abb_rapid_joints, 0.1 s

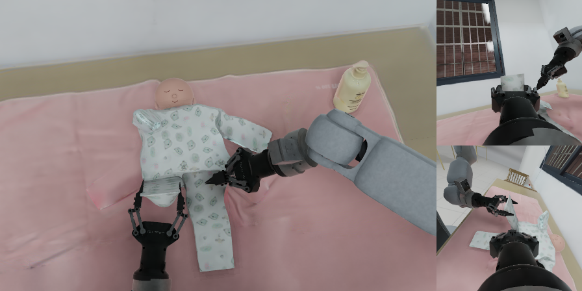R joints -11 40 -41 98 25 -10 -49, 463 -22 175, 10 76 -64, 95 11 28, 0. L joints 58 -48 43 -105 -6 -19 -66, 458 74 201, 95 -18 24, -15 -98 -15, 73. Camera 90 -2 1002, 49 -5 -87, -11 -99 0
T_ROB_R: MoveAbsJ [-11.1,40.0,-40.7,97.9,24.7,-10.0,-48.8], vmax, fine, tool0;
T_ROB_R: g_MoveTo 0.0;
T_ROB_L: MoveAbsJ [57.7,-48.2,42.6,-104.5,-6.2,-19.3,-65.9], vmax, fine, tool0;
T_ROB_L: g_MoveTo 72.6;

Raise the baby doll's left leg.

T_ROB_R: MoveAbsJ [-15.8,36.6,-40.5,99.7,26.4,-7.9,-45.7], vmax, fine, tool0;
T_ROB_L: g_MoveTo 33.6;
